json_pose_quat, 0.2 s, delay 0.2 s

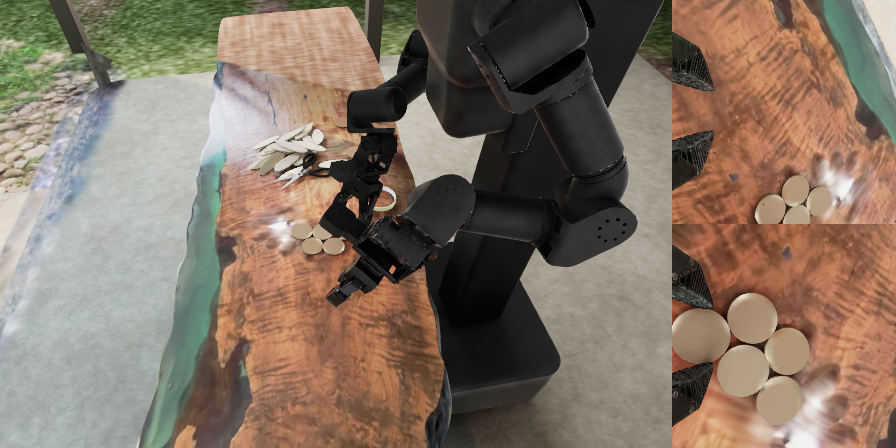R 220 13 9, 38 23 -90, 51 -86 0, 53. L 279 252 113, 37 -31 -88, -64 -77 0, 40. Camera 371 778 917, -11 -65 -75, -99 17 0
{"right": {"position": [0.220, 0.013, 0.009], "rotation": [0.060, -0.939, -0.260, -0.217], "gripper": 0.053}, "left": {"position": [0.279, 0.252, 0.113], "rotation": [0.083, 0.910, -0.332, 0.235], "gripper": 0.040}}

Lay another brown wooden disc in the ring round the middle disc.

{"right": {"position": [0.219, 0.012, 0.008], "rotation": [0.060, -0.939, -0.261, -0.217], "gripper": 0.068}, "left": {"rotation": [0.084, 0.910, -0.332, 0.235]}}
